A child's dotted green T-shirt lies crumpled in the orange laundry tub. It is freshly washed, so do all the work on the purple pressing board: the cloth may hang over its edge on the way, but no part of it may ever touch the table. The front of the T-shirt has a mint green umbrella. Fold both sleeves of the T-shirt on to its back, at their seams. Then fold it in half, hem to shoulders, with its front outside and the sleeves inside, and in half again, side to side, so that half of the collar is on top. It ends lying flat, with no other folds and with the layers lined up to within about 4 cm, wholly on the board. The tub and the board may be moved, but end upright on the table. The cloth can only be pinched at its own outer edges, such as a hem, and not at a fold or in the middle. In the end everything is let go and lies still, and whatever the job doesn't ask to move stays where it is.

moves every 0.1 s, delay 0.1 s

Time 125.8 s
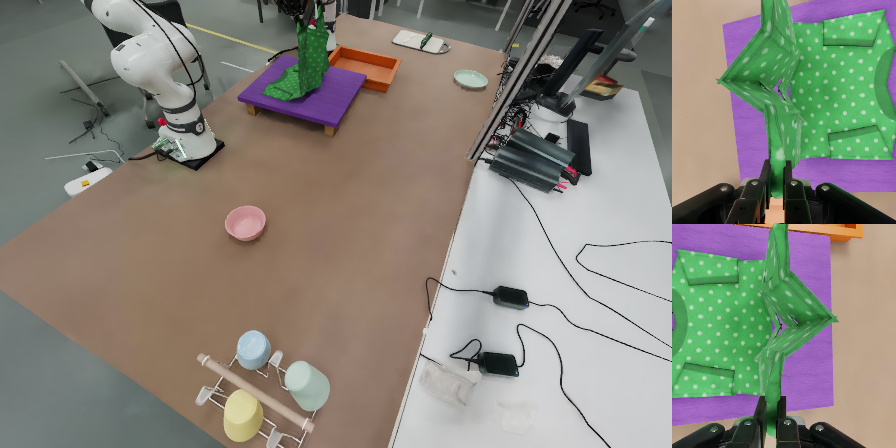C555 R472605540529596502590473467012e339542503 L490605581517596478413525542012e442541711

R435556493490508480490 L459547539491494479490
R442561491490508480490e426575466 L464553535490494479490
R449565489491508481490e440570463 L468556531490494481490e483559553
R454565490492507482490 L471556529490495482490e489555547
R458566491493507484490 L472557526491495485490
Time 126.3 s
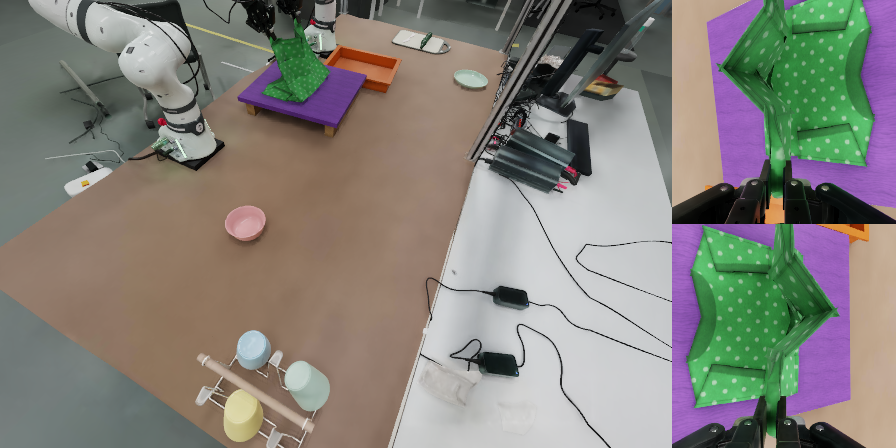C555 R446623549550586492581450471012e310566494 L466623593539587470421548538012e430563733

R461565491494506485490 L472558523491496487490
R468561491496506488490 L477555518492496490490
R474557490497505490490 L481551514493497492490
R482547489499505493490 L486542510495497494490
R486540489499505495490e495510488 L488535507495498496490e499513505
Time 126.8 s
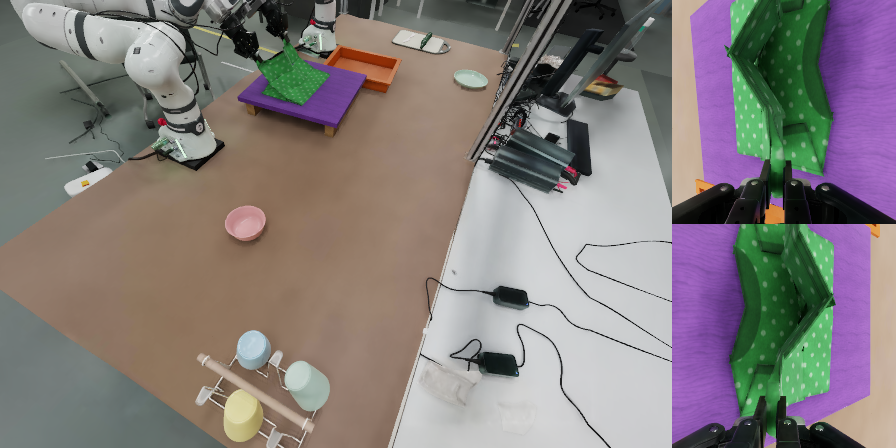C555 R431646553563576486572436474012e300583484 L453646602552578465429562533012e428578743

R491529488500505497490e498503491 L490524504496498498490e500506502
R492522489500505498490 L492517503497498500490
R495514490501504499490 L495509502498498501490
R497509489501504500490 L498503500498498501490
R498505488501504500529 L500500499498498502528
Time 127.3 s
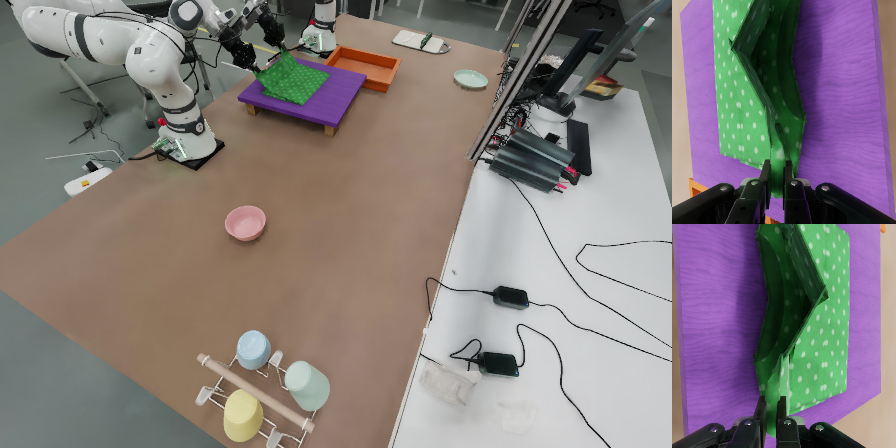C555 R427655553566574484569433474012e299587482 L450654603556575464432566532012e427583745

R499504488501504500529 L501500499498498502528
R499504488501504500528 L501500499498498502528
R499504488501504500518 L501499499498498501520
R499504488500503500508 L502500500498499501511
R499503489
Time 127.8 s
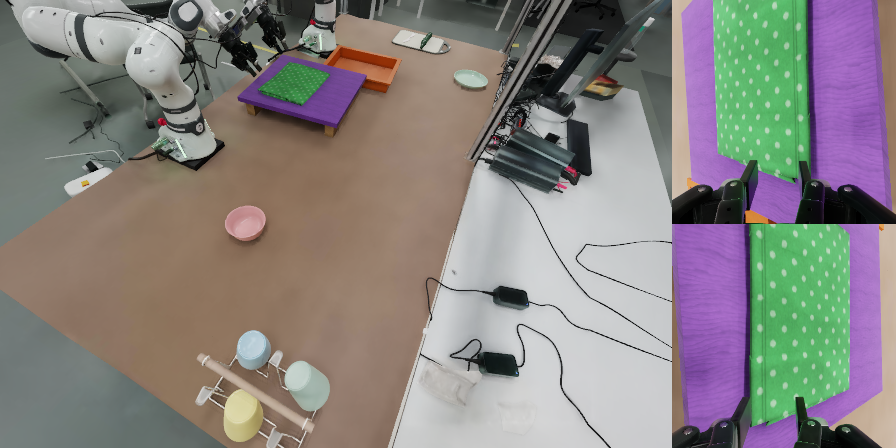C555 R427656553566573484568432472041e299587482 L449654603556575464431566530040e427583745

R498502491 L502500501
R498501495 L502501502
R498501498 L501501502
L500501502
L500501502
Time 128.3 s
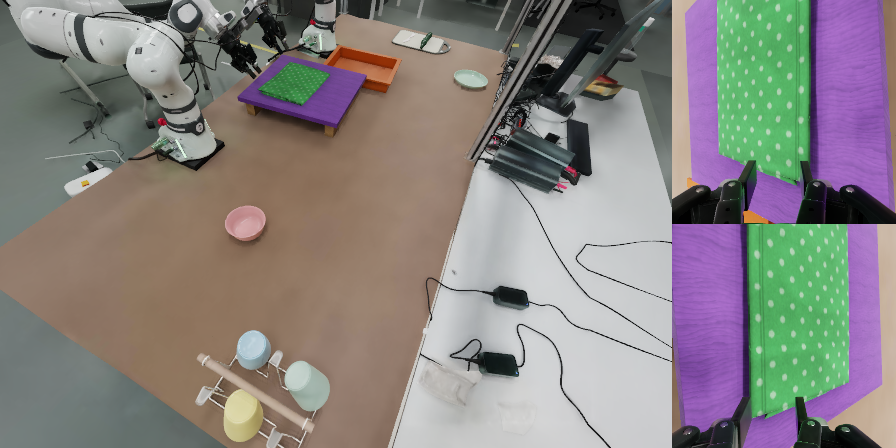C555 R427656550566573483568432471040e299587481 L450654603556574463431566529041e427583745

L499501502
L499500502
L499500502
R501499501
R501499501
